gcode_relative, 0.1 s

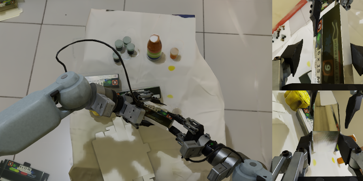R 501 -98 80, 62 77 -18, 53 -23 81, 36. L 508 -69 98, 6 -80 -59, -77 34 -54, 65. Camera 125 -22 1113, 41 3 -91, 7 -100 0

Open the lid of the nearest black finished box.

T1 G91 G1 X0.0 Y0.0 Z0.0 A0.0 B0.0 C0.0 S32.6
T2 G91 G1 X-0.2 Y0.1 Z1.8 A0.0 B0.0 C0.0 S63.9
